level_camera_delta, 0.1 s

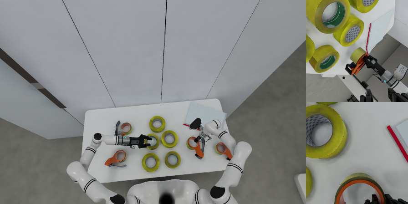R 311 1310 333, -9 100 0, 75 7 66, 13. L -43 1126 271, 91 41 4, 25 -64 73, 30. Camera 1397, -1 90 45, 100 2 0

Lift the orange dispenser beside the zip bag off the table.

R463456494496506528487 L499501517493483521501
